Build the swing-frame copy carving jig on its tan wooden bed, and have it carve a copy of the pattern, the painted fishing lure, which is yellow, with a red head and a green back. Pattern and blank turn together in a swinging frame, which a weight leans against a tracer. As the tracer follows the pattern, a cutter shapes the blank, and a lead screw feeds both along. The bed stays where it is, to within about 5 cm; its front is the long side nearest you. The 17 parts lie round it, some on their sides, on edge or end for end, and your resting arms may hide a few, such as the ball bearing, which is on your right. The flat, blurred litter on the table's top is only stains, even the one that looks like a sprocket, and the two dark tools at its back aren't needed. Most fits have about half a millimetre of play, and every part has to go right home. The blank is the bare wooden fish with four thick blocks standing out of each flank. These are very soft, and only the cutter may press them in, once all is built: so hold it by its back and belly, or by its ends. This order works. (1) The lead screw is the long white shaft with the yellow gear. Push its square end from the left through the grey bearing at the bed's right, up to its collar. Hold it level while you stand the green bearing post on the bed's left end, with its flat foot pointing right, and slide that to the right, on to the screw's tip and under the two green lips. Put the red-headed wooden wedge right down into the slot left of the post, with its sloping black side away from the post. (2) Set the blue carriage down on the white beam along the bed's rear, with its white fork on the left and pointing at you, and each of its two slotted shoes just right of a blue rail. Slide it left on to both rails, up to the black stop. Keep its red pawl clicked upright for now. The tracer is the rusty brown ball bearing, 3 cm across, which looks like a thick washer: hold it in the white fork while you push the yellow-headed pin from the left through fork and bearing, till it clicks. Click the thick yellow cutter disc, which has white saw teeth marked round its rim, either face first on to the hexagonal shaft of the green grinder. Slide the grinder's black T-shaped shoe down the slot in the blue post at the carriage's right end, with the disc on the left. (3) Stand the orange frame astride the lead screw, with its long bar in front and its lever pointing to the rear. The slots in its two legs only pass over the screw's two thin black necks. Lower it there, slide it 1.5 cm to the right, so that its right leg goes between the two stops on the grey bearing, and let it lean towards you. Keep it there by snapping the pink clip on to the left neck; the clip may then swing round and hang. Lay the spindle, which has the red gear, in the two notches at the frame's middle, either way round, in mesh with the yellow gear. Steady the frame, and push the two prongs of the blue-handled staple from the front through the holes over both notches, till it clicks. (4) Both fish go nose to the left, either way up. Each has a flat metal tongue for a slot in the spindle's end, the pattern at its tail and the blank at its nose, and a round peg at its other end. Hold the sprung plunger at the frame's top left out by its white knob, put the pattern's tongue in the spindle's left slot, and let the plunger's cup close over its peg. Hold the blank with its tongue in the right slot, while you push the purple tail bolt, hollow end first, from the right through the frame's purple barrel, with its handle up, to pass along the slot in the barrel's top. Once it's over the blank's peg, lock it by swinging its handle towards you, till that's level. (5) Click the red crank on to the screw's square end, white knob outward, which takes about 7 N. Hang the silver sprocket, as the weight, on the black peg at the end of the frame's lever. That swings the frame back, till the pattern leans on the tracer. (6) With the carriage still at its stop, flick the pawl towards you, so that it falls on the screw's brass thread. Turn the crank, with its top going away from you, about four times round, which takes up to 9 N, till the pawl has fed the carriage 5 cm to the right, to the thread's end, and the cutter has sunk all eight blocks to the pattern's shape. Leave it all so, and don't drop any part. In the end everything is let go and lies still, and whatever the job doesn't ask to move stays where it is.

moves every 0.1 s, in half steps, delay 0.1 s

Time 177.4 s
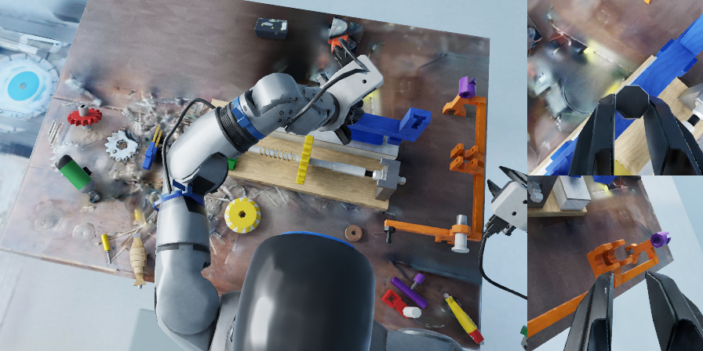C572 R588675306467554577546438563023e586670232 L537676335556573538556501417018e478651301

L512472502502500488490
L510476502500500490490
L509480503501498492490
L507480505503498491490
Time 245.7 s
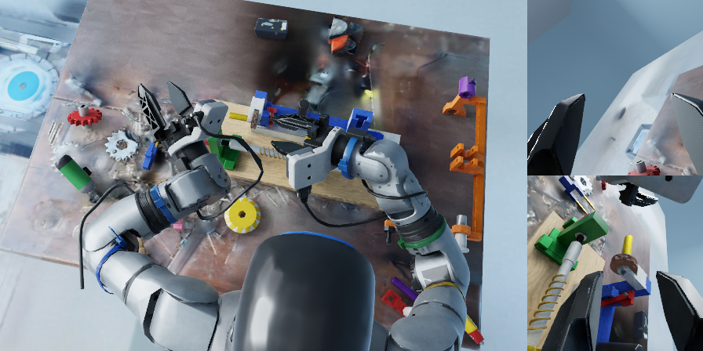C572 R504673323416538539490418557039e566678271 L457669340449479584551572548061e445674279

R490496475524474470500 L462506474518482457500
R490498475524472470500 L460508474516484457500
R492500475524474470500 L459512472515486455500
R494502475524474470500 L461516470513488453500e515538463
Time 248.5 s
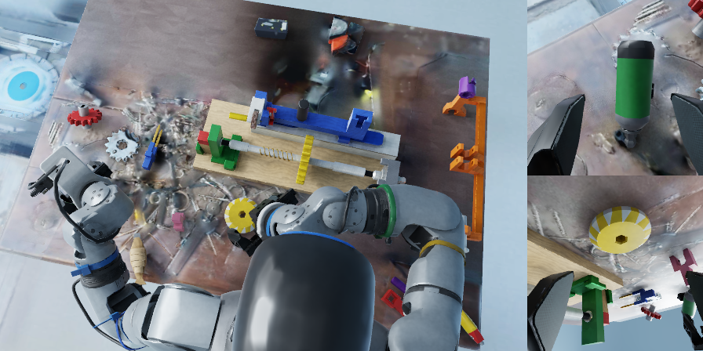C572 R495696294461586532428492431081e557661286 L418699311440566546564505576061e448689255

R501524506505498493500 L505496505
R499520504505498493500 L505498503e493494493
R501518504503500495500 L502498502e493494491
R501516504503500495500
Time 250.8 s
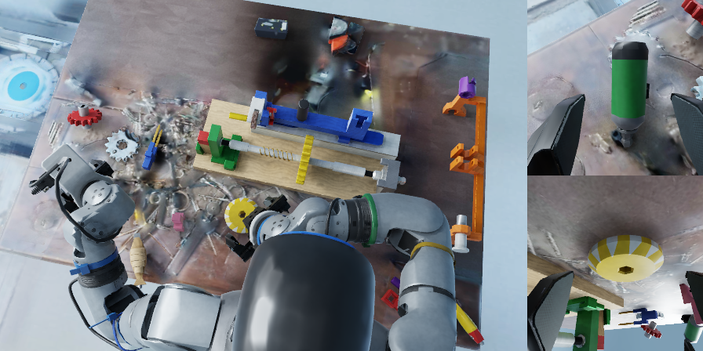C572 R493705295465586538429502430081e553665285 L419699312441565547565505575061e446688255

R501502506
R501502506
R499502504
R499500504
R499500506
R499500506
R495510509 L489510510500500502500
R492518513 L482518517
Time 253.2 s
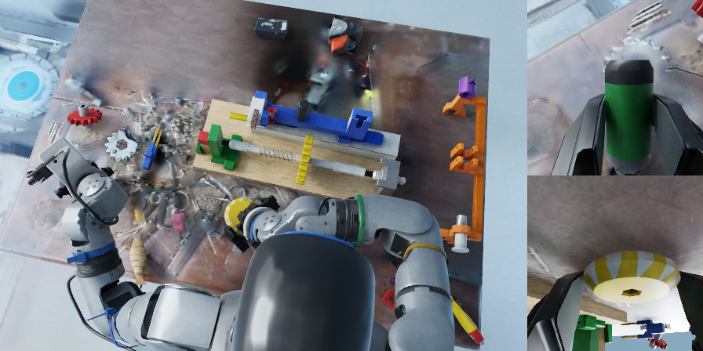C572 R491712298466586538428502431064e550667284 L414705317441565548567507574030e445687256

R498502502500502500488 L498498502500500500486
hold
R501502504
R501502504
R501502504
R501502504
R501502504
R501502504
R501502504
R501472504 L502470500502498500490
R500442502498502502490 L502442502504500501490
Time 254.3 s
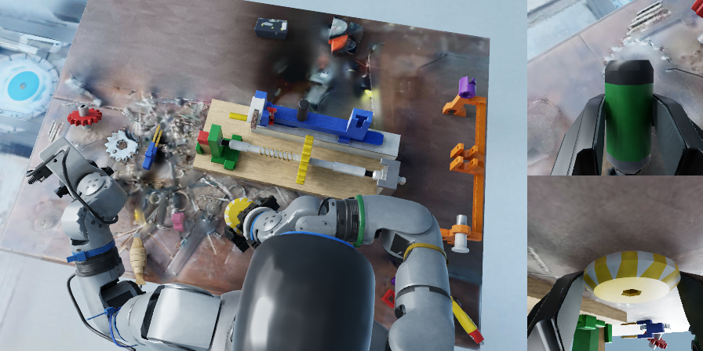C572 R491712298466586538428502430064e551667284 L414705317440565547567507574031e445687257

R506430499485510508490 L522432513517504504490
R514436498474516514490 L541442520528508508490
R516450500464522518490 L559456527538510508490
R512458502463524520490 L562460533542510512490
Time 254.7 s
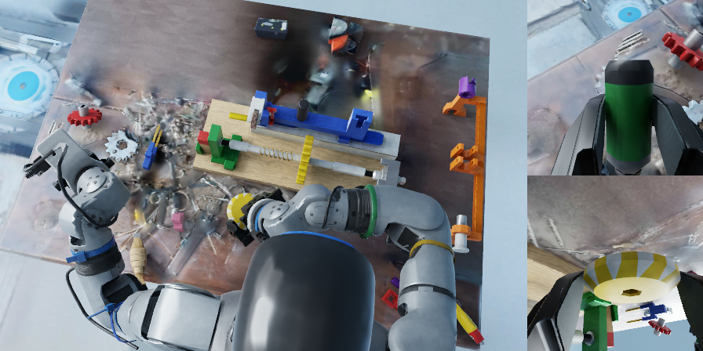C572 R493702298465588532425494434064e553663286 L418695320440558555568501573031e446687258

R507464505463526522490 L562464535544510511490
R507466509463528524490 L562464533544510511490
R503468510463528524490 L562464533546512507490
R504468512461528524490 L561464531545514503490
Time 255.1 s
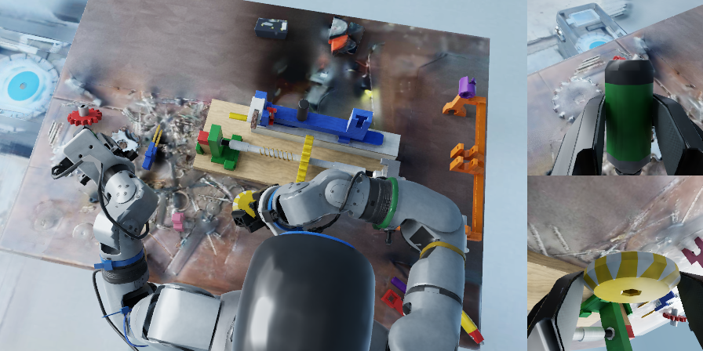C572 R495697298459589519419473448064e558662285 L428689325441539571573487568031e452692256

R500470514461528524490 L561464529544516499490
R502470516461530524490 L561462527544516497490
R500470516463530524490 L561462525543518493490
R501470518463530524490 L560462521543520491490
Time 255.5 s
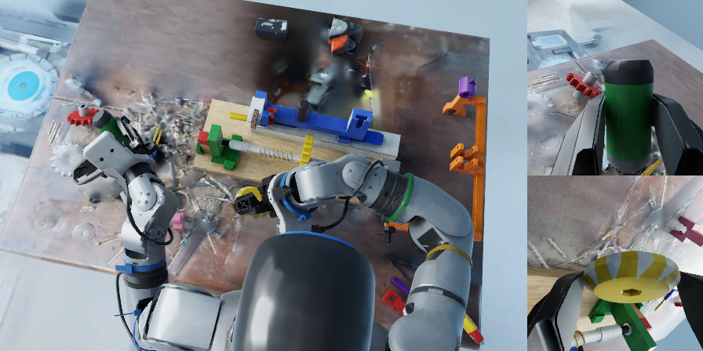C572 R496693299450586507417454469064e561662284 L437683330448520583577470556031e457695254

R499470518463530524490 L557462518541522488490
R499468518463530524490 L557462514541524488490
R501468518463532524490 L556462512538524484490
R501468520463532522490 L556462510538526482490
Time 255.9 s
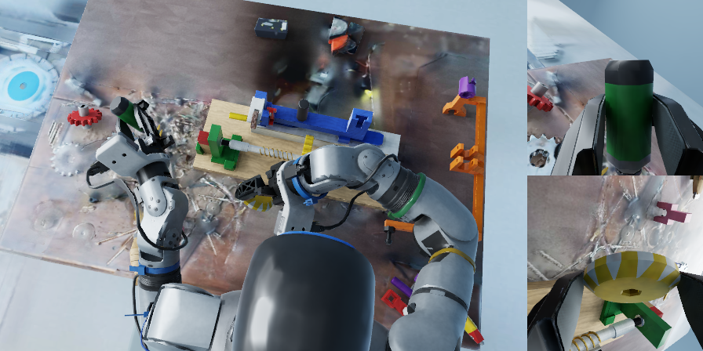C572 R496690301441580498420441492064e563662283 L446677333459502591580454537031e462697252

R501470522463532522490 L555466506533528479490
R501470522463532520490 L555466504533530477490
R501472522463532520490 L555468502531530475490
R501470522463532520490 L555468500530530473490
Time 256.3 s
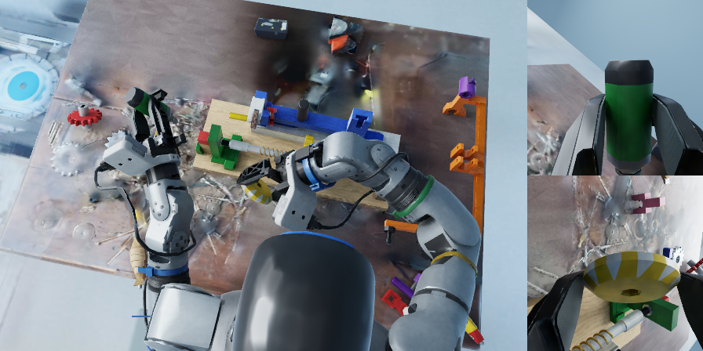C572 R497686304432573493427434519064e564664282 L453671335472487595578440515031e465698251

R503470522463532520490 L552470498526532472490
R503470522463532520490e501516492 L552470498526532472490
R503472522462532518490e501516492 L552470496524534470490
R501470522462532518490 L550470496523534468490
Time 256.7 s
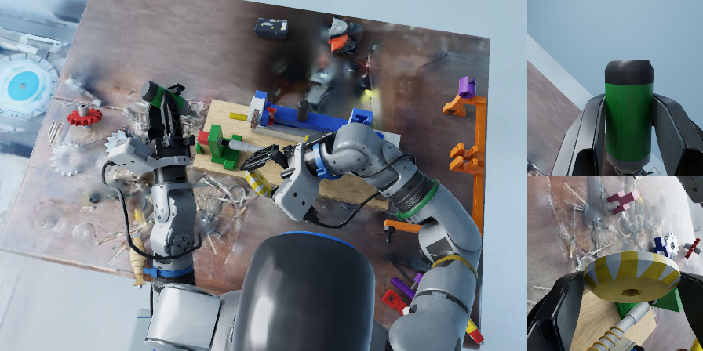C572 R497683306424564491439434545064e565666281 L461666335485476596570429493031e467698251

R503470522462530518490 L550470496521534468490
R501472518462528518490 L548470497521534466490
R503472520462528518490 L548472497519536467490
R503472520462530518490 L546474499517536465490
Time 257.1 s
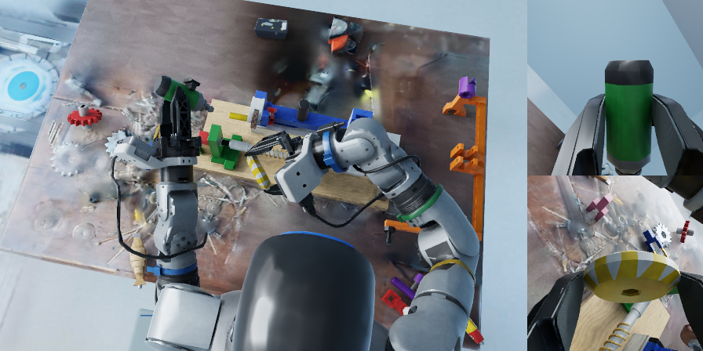C572 R498680309417556491454442568064e565668279 L467661334497466594554420473031e468698252

R503472520462530518490 L547476501517536465490
R503474520462530516490 L547478501515538465490
R505474521460528516490 L545478505513538468490
R507474521460528516490 L544478507513540468490
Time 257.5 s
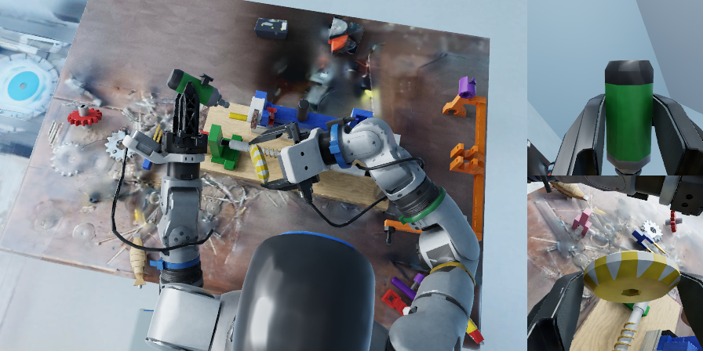C572 R498677311412547494471456585064e566669278 L472657335507457590532416457030e470698255

R507474521460528516490 L543478514511540468490
R505474519460526516490 L541480518512542470490
R505474519460526516490 L532488511507530479490
R505474519460524516490 L521496503502516488490
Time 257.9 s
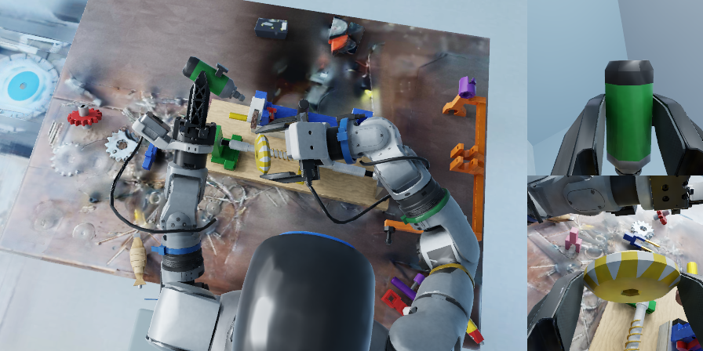C572 R499675314408539499488476596064e566669278 L478654338518449584508416447030e469698259

R507474519460524518490 L512498498501506494490
R507474519458522519490 L510496497501504496490
R507476521460522518490 L510496497501504496490
R507478519464518516490e486508502 L510496497501504496490
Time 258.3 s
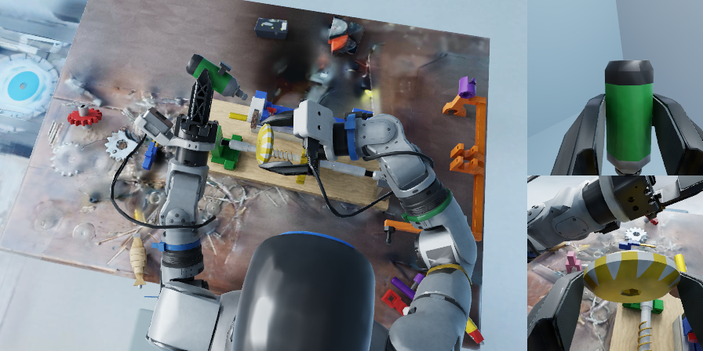C572 R500672317405531503503498600064e565670278 L479654338519448584505415447030e469698260

R506480515472516514490e486508502 L510496497501504496490
R508482515477514512490 L510496497501504496490e519502503
R510486515481512511490 L510496497501504496490e519502503
R503484510482510513490 L510494497
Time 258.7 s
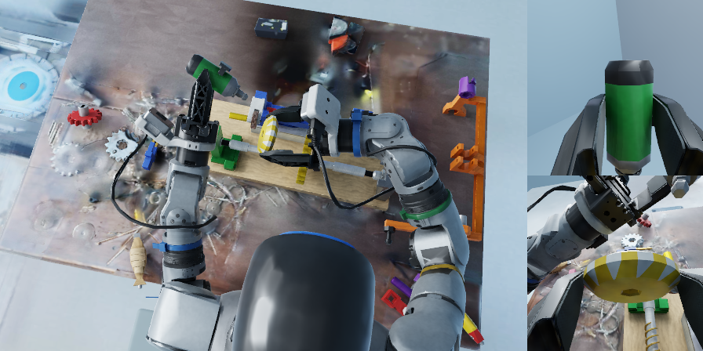C572 R501670320404526508512515598064e564671278 L479654338518448584503415447031e470698260

R504484512482510513490 L508494497
R503486510483508509490 L508494497
R503490506489504506490 L508494497
R500492502495500505490 L508494497
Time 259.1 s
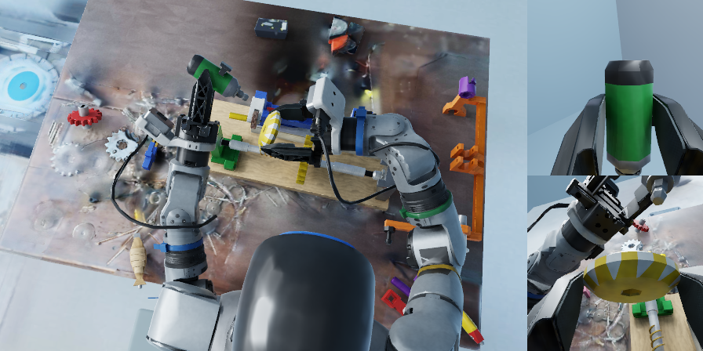C572 R502668321403522511517524596064e563671278 L479654338519449584503415447031e471698260

R498492500 L508494497
R498492500 L508494497
R498492500 L508494497
R498492500 L508494497
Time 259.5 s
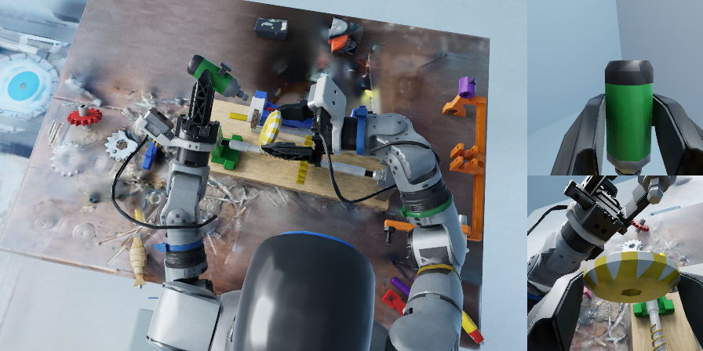C572 R502668321403522511517526595064e563671278 L479654338519448584503415447031e471698260

R498492500 L508496499
R498492500 L508496499
R498492500 L508496499
R498492500 L508496499
R498492500 L508498499
R498494500 L506498499
R498496500 L506498499
L506498499
L508498499
L508498499
L506498499
L504498497
L504498497
L506498497
L506498499
L506498499
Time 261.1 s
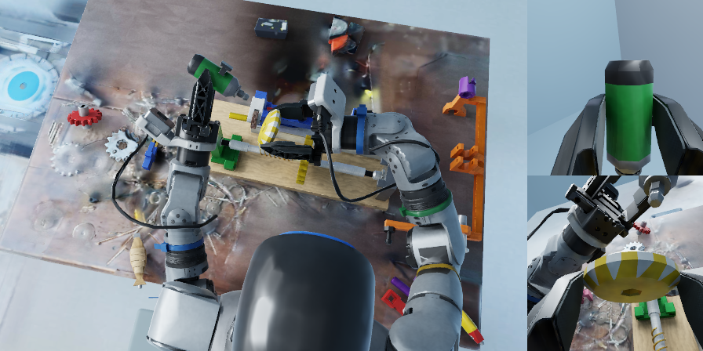C572 R502668321403521511516526595064e562671279 L479654338518448583503415447031e472698260

L504498497
L504498497
L504498499
R503492508489508506490 L506498499
R504488514479512511490 L506498499
R506488515477514512490 L506498497
R506492513481512509490 L504498497
R504492512485510506490 L504498497
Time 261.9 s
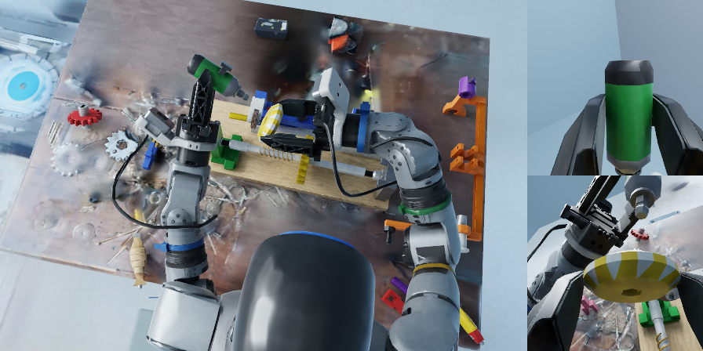C572 R502665323402516515520536591064e561672279 L479654338518448583503415447031e472698260

R503494510485510506490 L504498499
R503494510487510506490 L506498499
R503494508487508506490 L506498499
R501498508489508506490 L506498497
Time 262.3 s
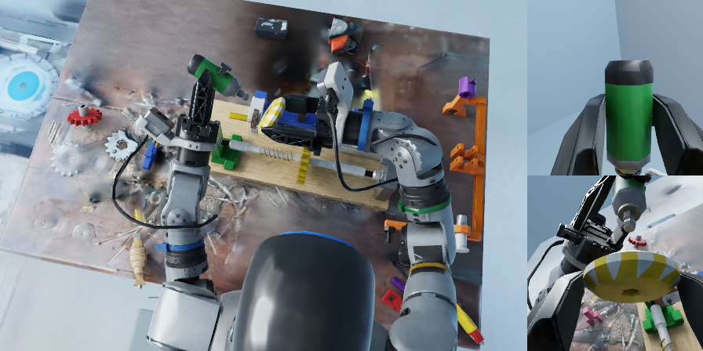C572 R503664325403513520523544587064e560672279 L479654338518448583503415447031e472698260

R501502504492504503490 L504498497
R500502500 L504498497
R502506500 L504498499
R502506500 L506498499
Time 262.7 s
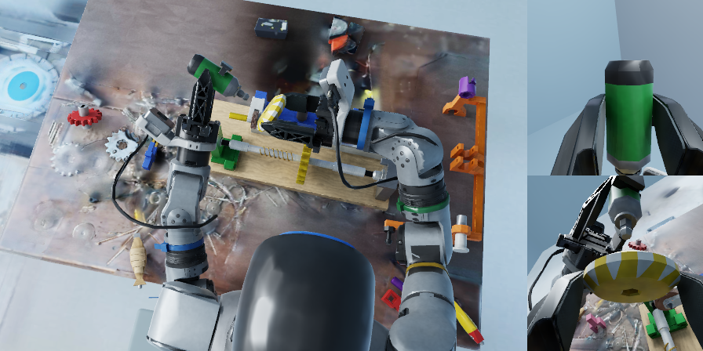C572 R503663326403511521524547585064e559672279 L479654338518448583503415447031e472698260

R502506500 L506498499
R502506498 L506498497
R502504498 L504498497
R500504498 L504498497
R500504498 L504498499
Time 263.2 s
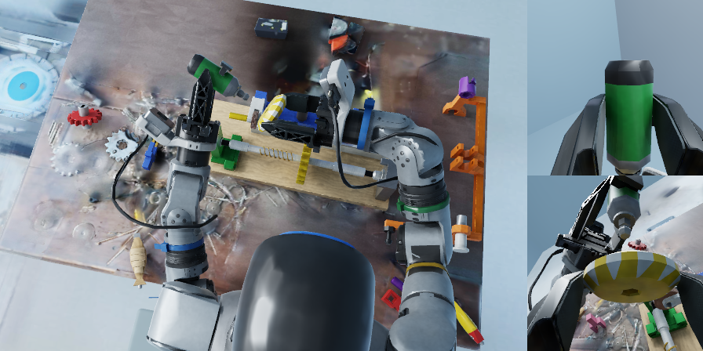C572 R503663326403511521524547585064e559672279 L479654338518448583503415447031e472698260

R502504500 L506498499
R500504500 L506498499
R502504500 L504498499
R500504500 L504498497
L504498497
L506498499
L506498499
R500504500 L506498499
L504498497
L504498497
L504498497
L504498499
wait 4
R490496503
R483492509500500498490
R477490512499498496490
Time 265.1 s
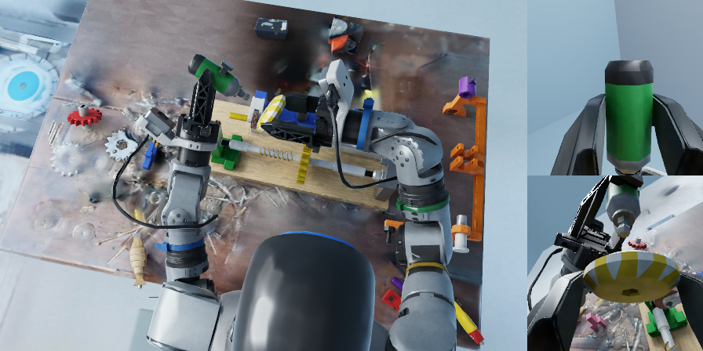C572 R502663326403512521524548585064e559672280 L480654338519448583502416446031e472698260

R485494506
R486498504
R486496504
R483492507502498500490
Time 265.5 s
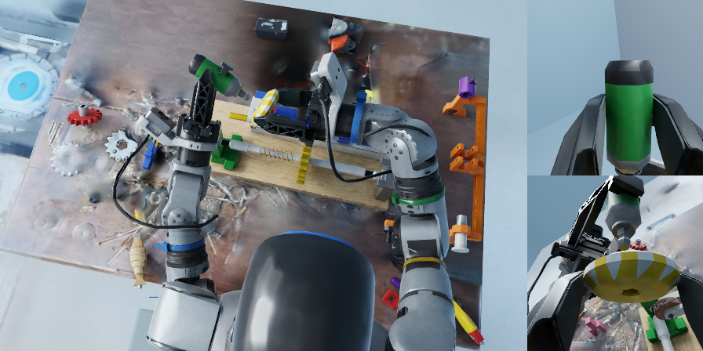C572 R500662327403513521524547585064e557670282 L480653338519448583502416446031e472698260

R483492507
R483492505502498498490
R486494502
R492496501
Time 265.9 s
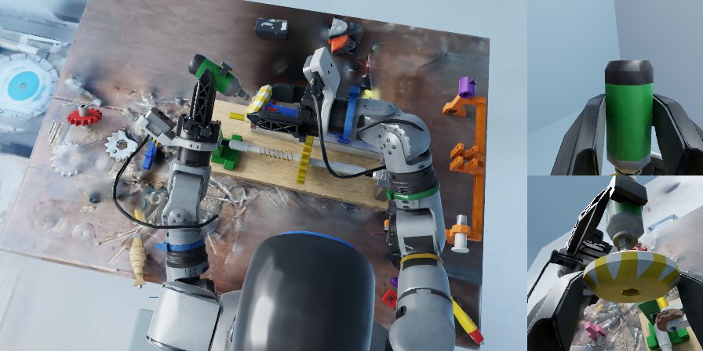C572 R497661329403514520524547585064e555668283 L480653338519448583502416446031e472698260

R496500501
R496498499
R496498499
R496496499
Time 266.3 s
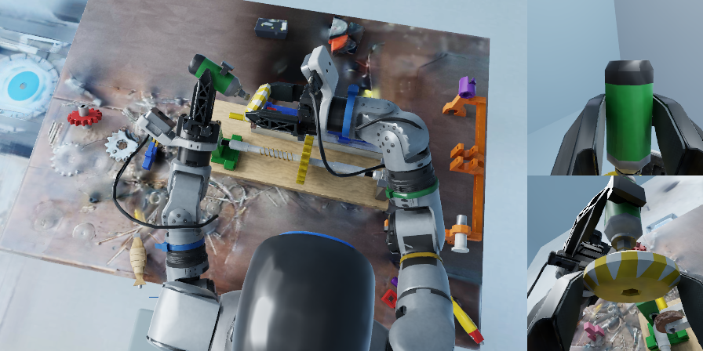C572 R497661329403515520525547585064e555668283 L480653338519448583502416446031e472698260

R496496499
R496496499
R496496499
R493494497
R491494495
R493496497
R497496496
R500496500
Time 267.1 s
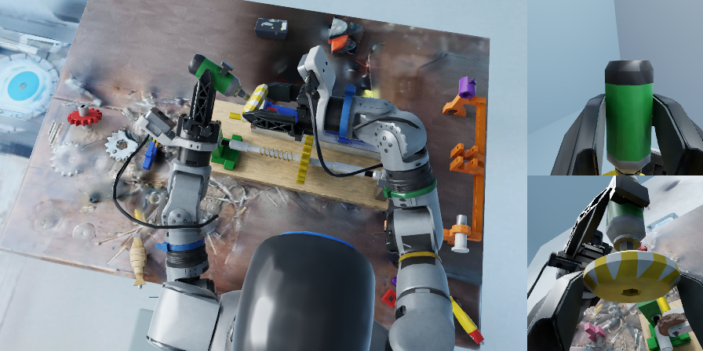C572 R496661329403515520525547585064e555668283 L480653338519448583502416446031e472698260

R502498500
hold
hold
hold
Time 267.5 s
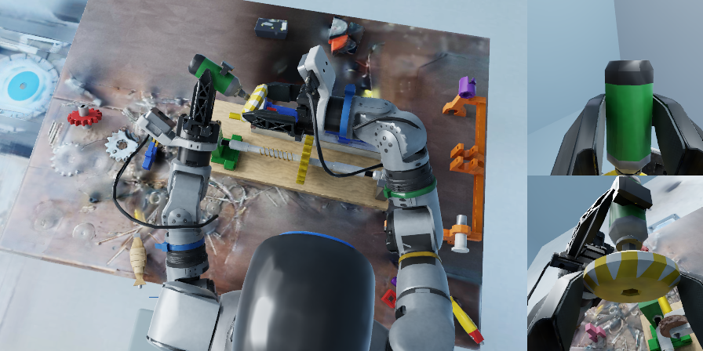C572 R496661329403514519524547585064e555668283 L480653338519448583502416446031e472698260

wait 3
R500498502502500500490
R498498502
R496496503498500502490
R496492501495496505490
R494490499500498502490
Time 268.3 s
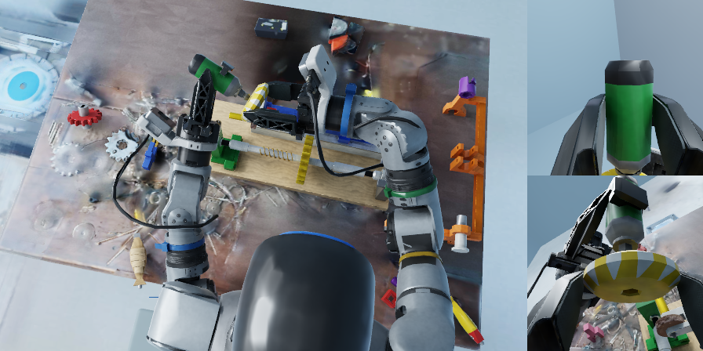C572 R496661329403514520524547585064e555668283 L480653338519448583502416446031e472698260

R493488497508500499490
R490490500514504496490
R486492502515504494490
R485498506509504495490
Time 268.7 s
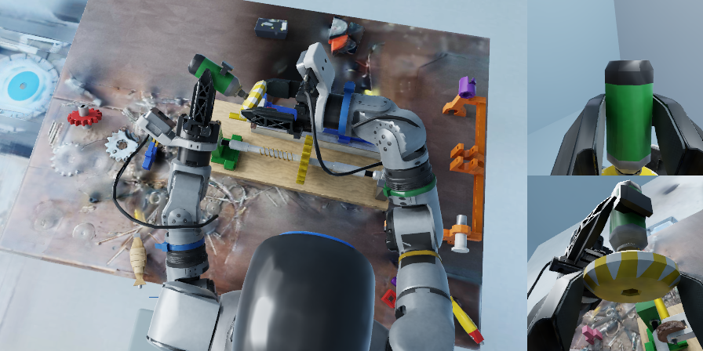C572 R495659329403515521525543587064e554667284 L480653338519448583502416446031e472698260

R485498508504502497490
R485494506496500501490
R485494506491496505490
R488492502495496507490
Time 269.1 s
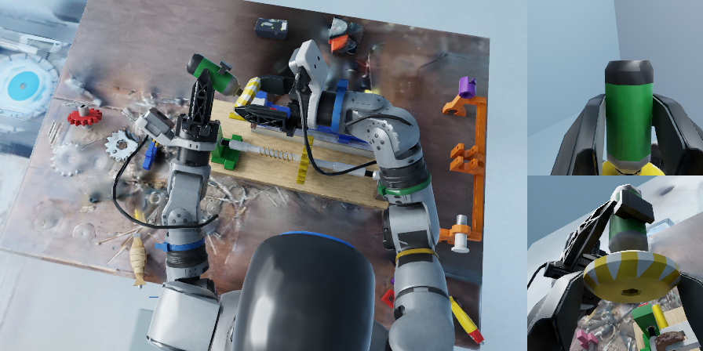C572 R493659330404516522526541587064e553666285 L479653338518448583503416446031e472698261

R490490500499496506490
R493490497
R494492499
R493492497
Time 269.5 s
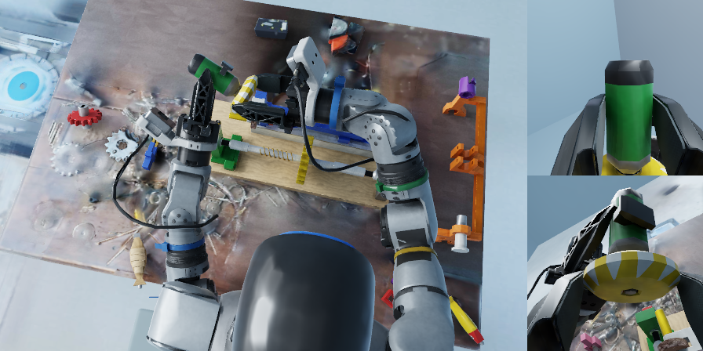C572 R492659331403514520525544586064e552665285 L480653338518448583503416446031e472698261

R494492499
R495492497
R495492497
R495492497
R495492497
R493490497 L504500499500502502490
R491488497 L508502499500504502490
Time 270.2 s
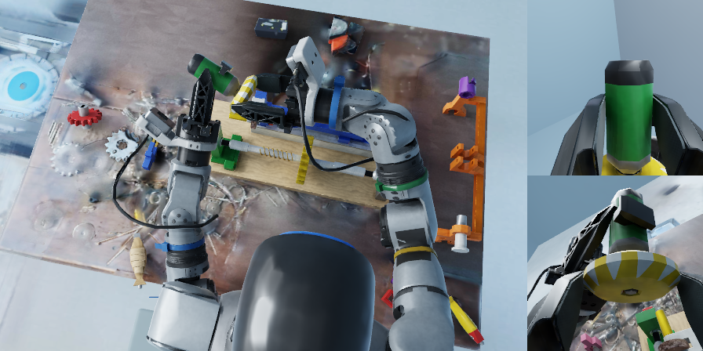C572 R492658331403514520525544586064e552665285 L479653338518447583503416446031e472698261

R491486495503498504490 L512502498500506502490
R491486495503498506490 L516504498501508504490
R493486497503498506490 L516504498499508504490
R493488497 L516506500499506504490
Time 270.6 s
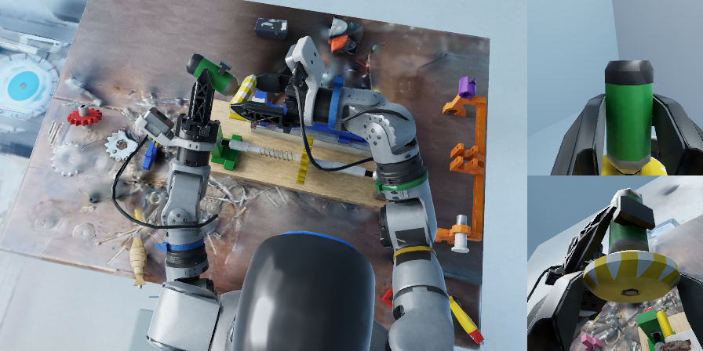C572 R492658331403514520525544587064e552665285 L479653338518447583503416445031e472698261

R493490497 L516506500498506502490
R495488497 L516506500498506502490
R496492499 L512506500
R498494498502498502490 L506504501498502502490
R498496500500500502490 L502504502
R498496498 L504504501
R498496498 L504504501e508500501
R498496498 L504504501
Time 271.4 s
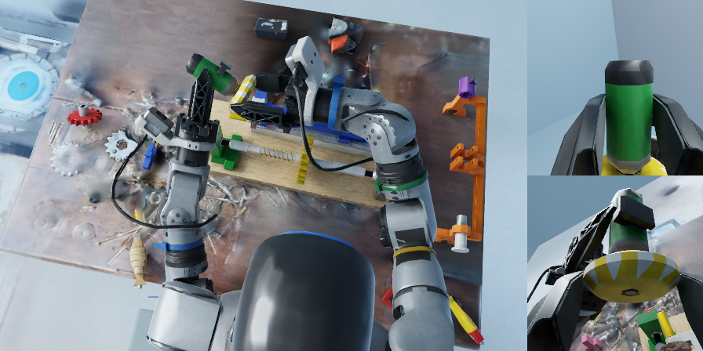C572 R492658331403514520524544587064e551665285 L479653338518447583503416445031e471698261

R498496498 L504504499
R498496498 L506504499
R498496498 L506504501
R498496498 L506504501
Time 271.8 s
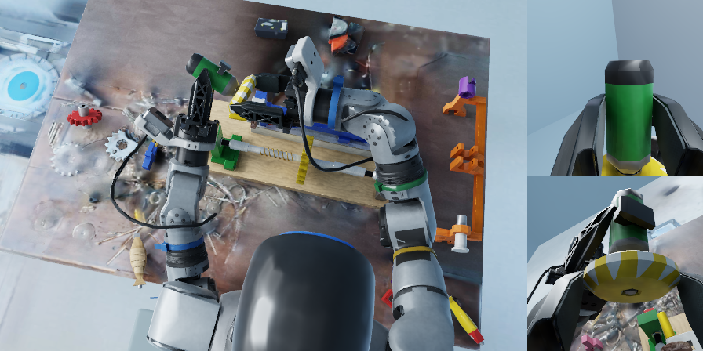C572 R492658331403514520525544587064e551665285 L479653338518447583502416445031e472698261

R498496498 L506504501
R498496498 L506504501
R498496498 L506504499
R498496498 L504504499
R498496498 L504502499
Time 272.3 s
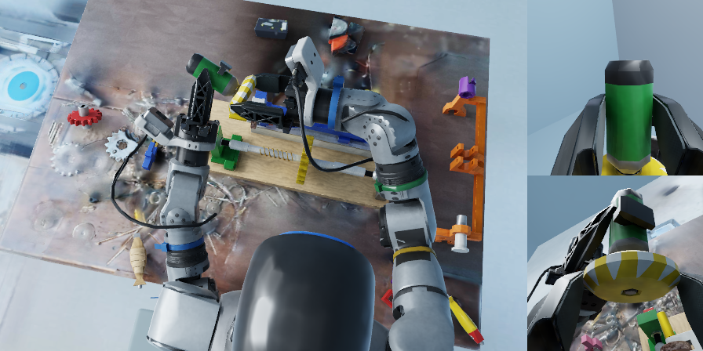C572 R492658331403514521525544586064e551665285 L479653338518447583502416446031e472698261

R498494498 L504502499
R498494498 L504502499
R498496498 L504504499
R498496498 L504504499
R498496498 L504502499
R498496498 L504502499
R498494498 L504502499
R498496498 L504502499
R498496498 L504502499
R498496498 L504502499
R498496500 L504502499
R498496500 L504502499
R500500502500500500516 L498502500500498498490
R502502502500500498516 L494500501
R504510501497500496512 L484498502501494496490
R509516505495502495500 L476494504501490496490
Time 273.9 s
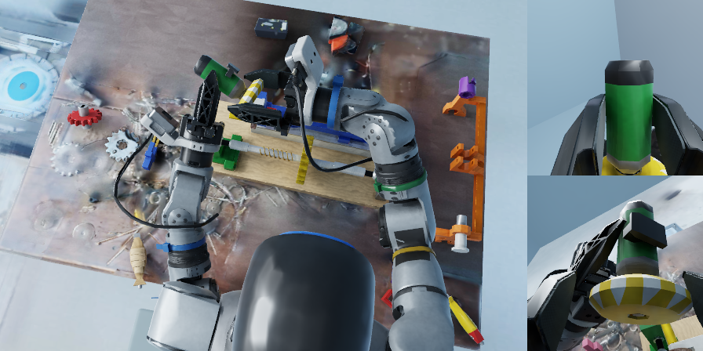C572 R491657331403512520523543587078e551665285 L482654338522448582502416446030e473698261

R507516505495502495500 L478494503501490496490
R507516505495502495500 L480496503501492496490
R507514503497502494500 L482494501501494496490
R507514503497502494500 L482494501501494496490
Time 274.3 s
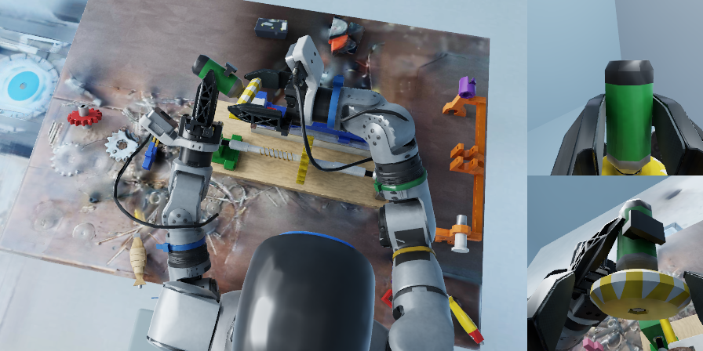C572 R491657331403512520523544587078e551665285 L481654338521448583503416447030e473698261

R507514503497502494500 L482494501501494496490
R507514503497502494500 L484494500503494495490
R507514503497502494500 L484494500503494495490
R507514503497502494500 L484494500503494495490
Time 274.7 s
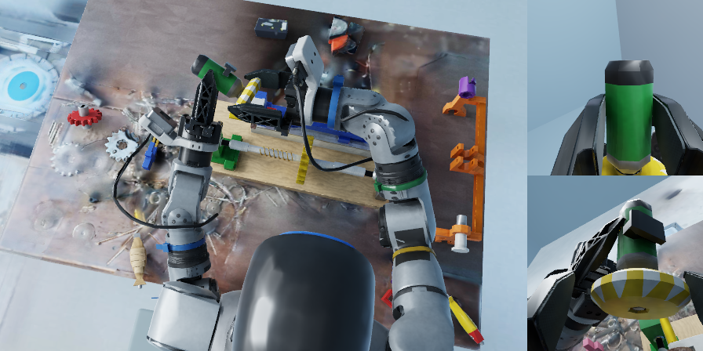C572 R492657331403512520523544587078e551665285 L481654338521448583503415447030e473698261

R505512503497502494500 L484494500501494496490
R502510502 L484494500501494496490
R502506502 L484494502501494496490
R502504502 L484494500503494495490
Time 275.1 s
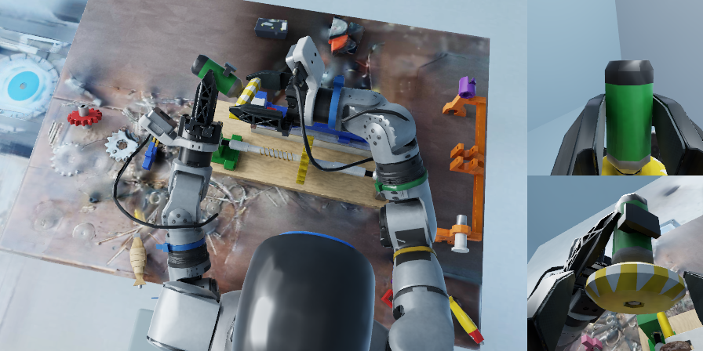C572 R492658331403514520525544586078e552665285 L481654338521448583503415447031e473698261

L484494500503494495490
L484494500503494495490
L484494502501494496490
L484496502501494496490
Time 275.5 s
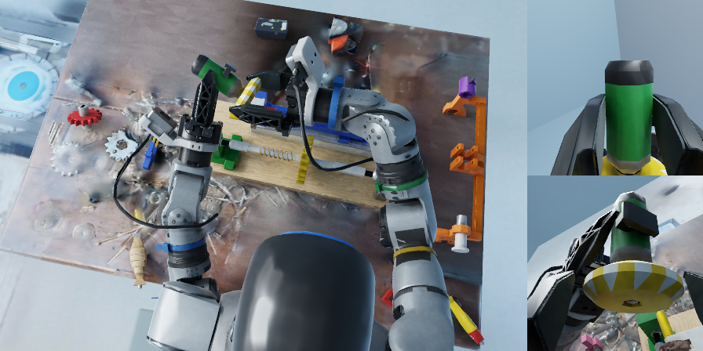C572 R492658331403514520525544586078e552665285 L481654338520448583502416446030e473698261

L486496502
L488496502
L488496502
L490496502
L490496502
L490496502
L490496502
L490496502
